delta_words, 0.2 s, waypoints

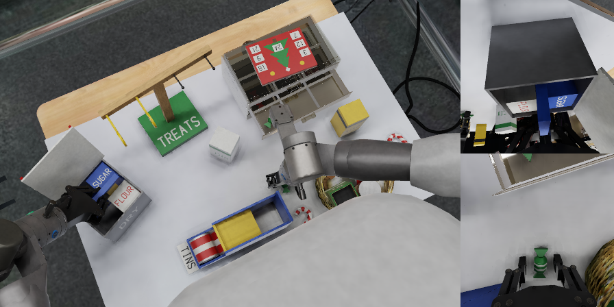R 121 998 213, -1 100 5, 97 -1 22, 38. L -255 885 161, 32 82 47, -78 -5 62, 12. Camera 1012, 0 96 27, 100 0 0

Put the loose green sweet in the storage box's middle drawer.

R right 0 tipaway 0 close 1 L left 1 down 6 tipaway 0 close 12
